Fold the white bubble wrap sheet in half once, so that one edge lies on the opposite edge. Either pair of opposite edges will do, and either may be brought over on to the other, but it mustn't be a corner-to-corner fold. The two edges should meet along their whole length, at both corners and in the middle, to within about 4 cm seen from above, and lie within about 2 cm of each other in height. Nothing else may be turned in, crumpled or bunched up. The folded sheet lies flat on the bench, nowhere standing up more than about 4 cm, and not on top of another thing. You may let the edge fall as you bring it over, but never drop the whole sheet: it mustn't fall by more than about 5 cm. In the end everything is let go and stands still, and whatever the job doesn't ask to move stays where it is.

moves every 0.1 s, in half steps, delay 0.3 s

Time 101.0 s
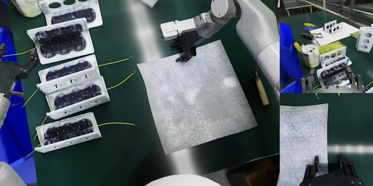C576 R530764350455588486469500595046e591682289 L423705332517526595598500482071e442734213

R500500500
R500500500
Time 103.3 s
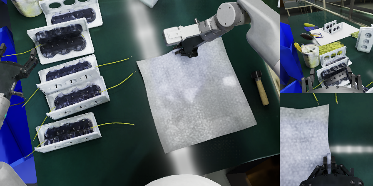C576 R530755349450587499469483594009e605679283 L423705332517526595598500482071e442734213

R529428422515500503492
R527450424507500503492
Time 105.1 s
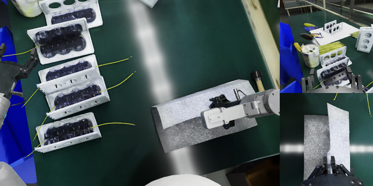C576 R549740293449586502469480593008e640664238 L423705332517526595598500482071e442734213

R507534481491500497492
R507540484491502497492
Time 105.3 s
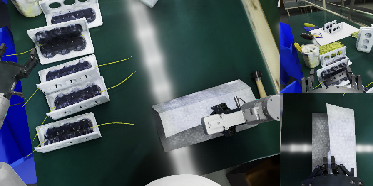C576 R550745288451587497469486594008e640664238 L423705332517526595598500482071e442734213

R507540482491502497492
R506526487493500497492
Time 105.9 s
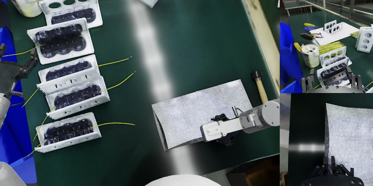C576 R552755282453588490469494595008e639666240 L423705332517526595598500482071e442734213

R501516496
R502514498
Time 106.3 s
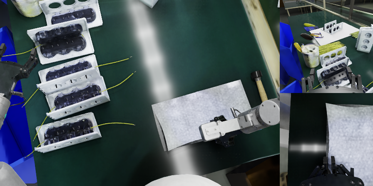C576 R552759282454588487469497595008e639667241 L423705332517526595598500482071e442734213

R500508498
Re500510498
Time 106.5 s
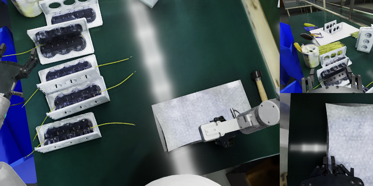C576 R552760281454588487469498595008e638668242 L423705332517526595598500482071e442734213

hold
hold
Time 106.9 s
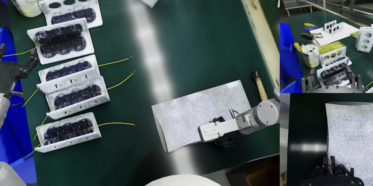C576 R552761281455588486468498595008e638669242 L423705332517526595598500482071e442734213

R500496502498502500538
R500492502498500500538
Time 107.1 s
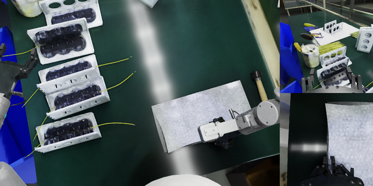C576 R552761281455588486469499595008e638669242 L423705332517526595598500482071e442734213

R501478506500500500530
R502464512502500500511
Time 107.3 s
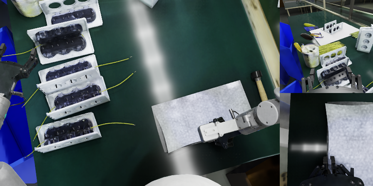C576 R553761281455588486469499595012e638669242 L423705332517526595598500482071e442734213

R510444523
R514430534
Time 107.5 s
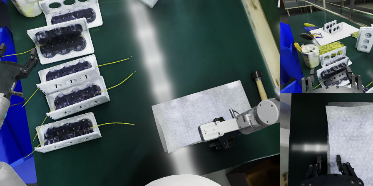C576 R553760281455588485469500595039e638669242 L423705332517526595598500482071e442734213

R515434538
R513444536
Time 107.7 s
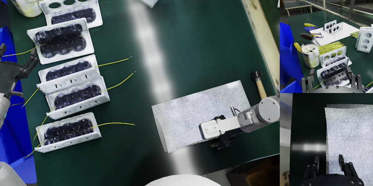C576 R553756282455588485468500595045e639668241 L423705332517526595598500482071e442734213

R508470521
R504488511
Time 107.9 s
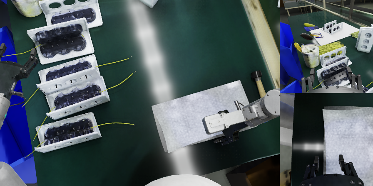C576 R554749285455588485468500595045e639667241 L423705332517526595598500482071e442734213

hold
hold
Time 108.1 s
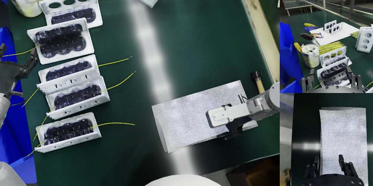C576 R555745287455588485468500595045e639666241 L423705332517526595598500482071e442734213

hold
hold
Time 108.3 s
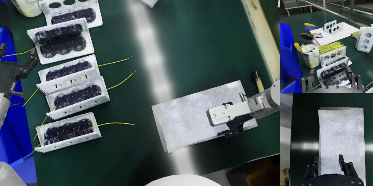C576 R556744288455588486468499595045e639666241 L423705332517526595598500482071e442734213

hold
hold
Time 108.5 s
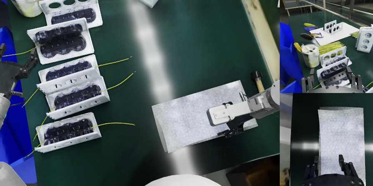C576 R556744288455588486468499595045e639666241 L423705332517526595598500482071e442734213

hold
hold
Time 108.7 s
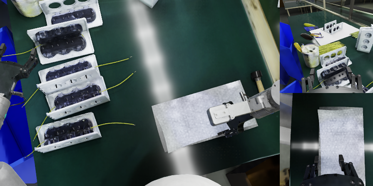C576 R556744288455588486469499595045e639666240 L423705332517526595598500482071e442734213

hold
hold
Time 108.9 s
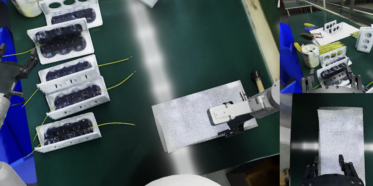C576 R556744288455588486469499595045e639666240 L423705332517526595598500482071e442734213

hold
hold
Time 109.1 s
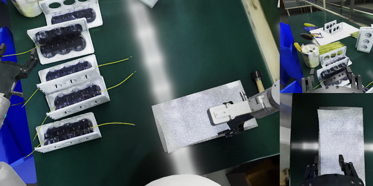C576 R556744288455588486469499595045e639666240 L423705332517526595598500482071e442734213

hold
hold
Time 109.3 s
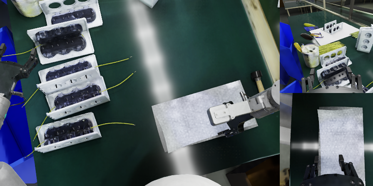C576 R556744288455588486469499595045e639666240 L423705332517526595598500482071e442734213

done
